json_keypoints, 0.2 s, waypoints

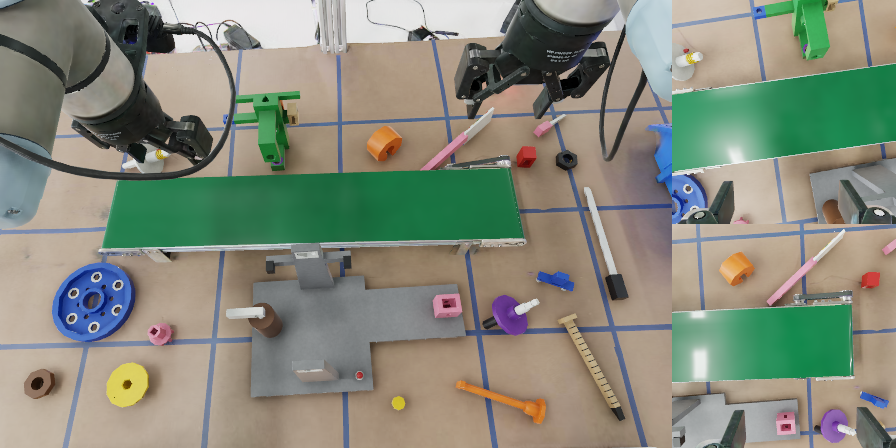R 512 -213 375, 8 2 -100, -3 -100 -2, 76. L 493 209 336, 16 0 -99, -15 -99 -3, 74. Camera 179 -22 807, 41 3 -91, -2 -100 -5
{"right": {"points": [502.5, -215.2, 494.6, 513.6, -165.0, 376.1, 510.3, -260.6, 373.9]}, "left": {"points": [473.6, 208.8, 454.4, 485.9, 162.7, 334.7, 499.9, 255.4, 337.2]}}

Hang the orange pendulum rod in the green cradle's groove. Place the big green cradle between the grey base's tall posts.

{"right": {"points": [455.6, -233.2, 448.2, 455.9, -196.6, 330.5, 466.0, -251.5, 326.8]}, "left": {"points": [492.1, 185.5, 404.5, 522.4, 146.0, 288.3, 530.0, 225.2, 290.6]}}
